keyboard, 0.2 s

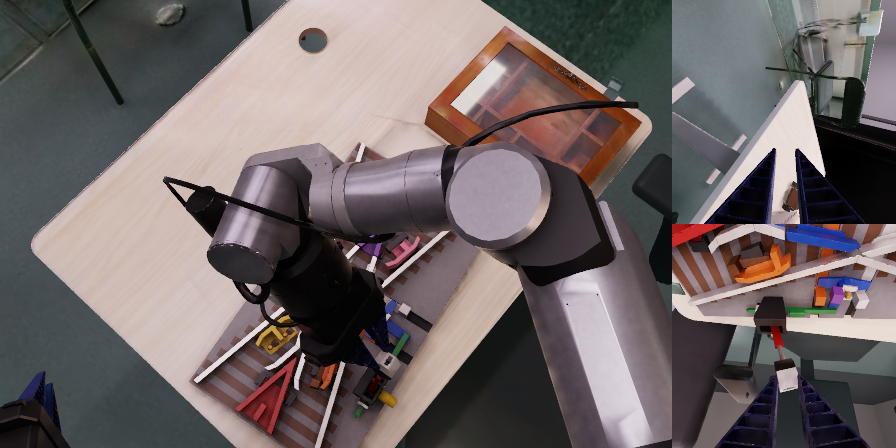R 52 889 144, 39 86 -34, 55 7 83, 22. L -365 909 111, -27 57 78, -19 -82 54, 20. Camera 1024, 0 94 34, 100 0 0

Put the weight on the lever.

R> a1 f5 s1 x4
